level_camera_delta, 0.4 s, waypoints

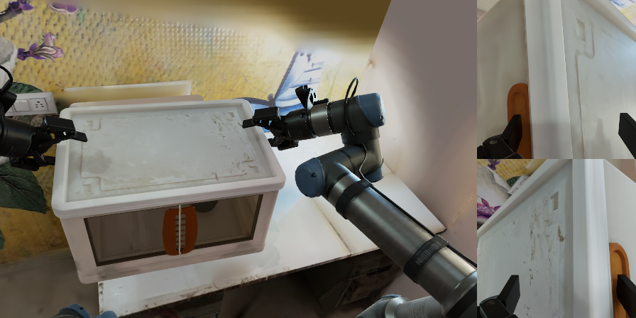R 95 547 717, -80 53 28, 59 78 21, 88. L -313 549 601, 58 62 53, 66 -74 14, 88. Camera 1043, 7 66 75, 99 -11 0

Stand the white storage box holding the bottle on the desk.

R497521497500499501500 L503523500501500499500
